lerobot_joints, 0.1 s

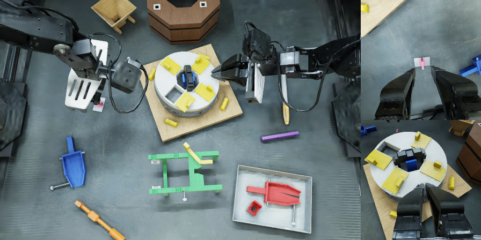R joints -19 2 62 -14 -39 7, 91 -86 76, 13 89 -45, 99 -14 0, 1. L joints 9 -4 38 -2 53 22, 43 184 70, -3 -5 -100, -98 21 2, 25. Camera -247 -8 722, 33 1 -94, 0 -100 0
{"right_j1.pos": -19.0, "right_j2.pos": 1.7, "right_j3.pos": 62.0, "right_j4.pos": -13.9, "right_j5.pos": -38.6, "right_j6.pos": 7.1, "right_grip.pos": 2, "left_j1.pos": 9.1, "left_j2.pos": -3.6, "left_j3.pos": 37.5, "left_j4.pos": -2.4, "left_j5.pos": 53.1, "left_j6.pos": 21.9, "left_grip.pos": 41}

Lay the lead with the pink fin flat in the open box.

{"right_j1.pos": -19.0, "right_j2.pos": 3.1, "right_j3.pos": 62.8, "right_j4.pos": -13.3, "right_j5.pos": -38.7, "right_j6.pos": 6.9, "right_grip.pos": 3, "left_j1.pos": 9.2, "left_j2.pos": -4.4, "left_j3.pos": 40.4, "left_j4.pos": -2.0, "left_j5.pos": 50.6, "left_j6.pos": 20.6, "left_grip.pos": 42}
